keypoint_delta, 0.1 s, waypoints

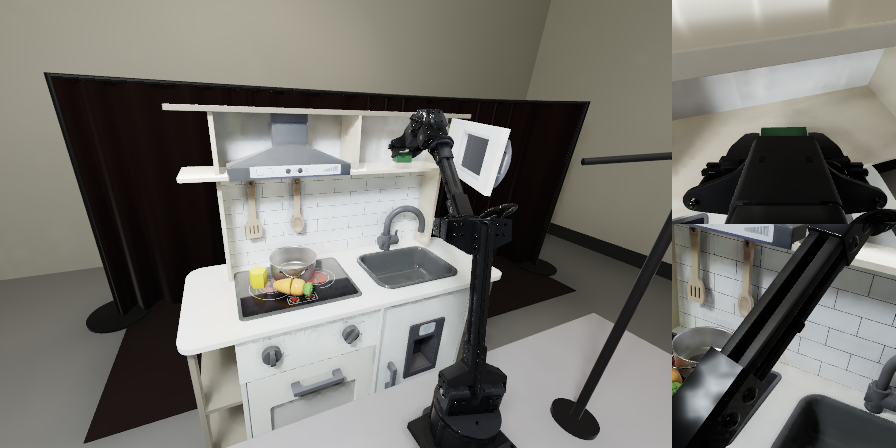R 175 97 750, -12 54 83, 99 1 13, 39. Camera 396, 1 37 93, 100 -3 0

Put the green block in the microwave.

R501513522510501501490500499
